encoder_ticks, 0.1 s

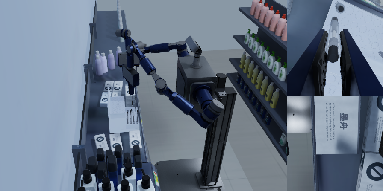R joints -14 73 65 -84 72 134 -37, 410 -211 178, 0 26 -97, 100 0 0, 80. L joints -28 130 -54 -15 -61 120 100, 414 10 191, -1 0 -100, -38 93 0, 9. Camera 490 1562 1227, -8 -82 -56, -99 10 0
1887,2882,2790,1094,2863,3575,1625,80,1725,3521,1432,1873,1351,3412,3190,9

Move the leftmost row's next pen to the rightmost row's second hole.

1887,2882,2790,1094,2864,3574,1625,79,1773,3509,1442,1814,1358,3420,3164,3
